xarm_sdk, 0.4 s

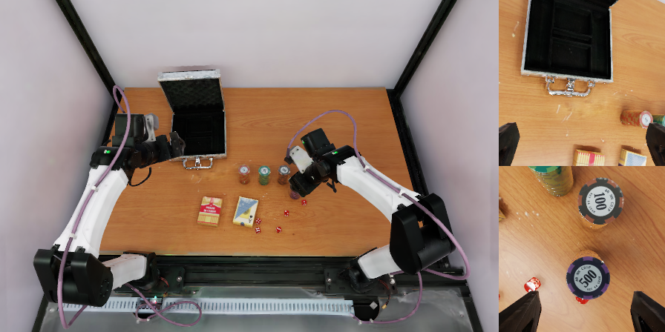R 277 -144 110, 25 26 -93, 69 -72 -2, 62. L 324 248 222, 62 -24 -75, 9 -92 37, 89. Camera -172 -6 965, 51 2 -86, 1 -100 -2
right.set_servo_cartesian([277.2, -144.4, 109.8, -178.9, -21.3, 43.6])
right.set_gripper_position(591)
left.set_servo_cartesian([324.2, 248.4, 222.2, 153.4, -33.4, 20.8])
left.set_gripper_position(850)

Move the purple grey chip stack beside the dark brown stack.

right.set_servo_cartesian([281.0, -141.3, 96.9, -179.9, -22.5, 45.4])
right.set_gripper_position(589)
left.set_servo_cartesian([324.3, 248.3, 222.4, 153.4, -33.5, 20.8])
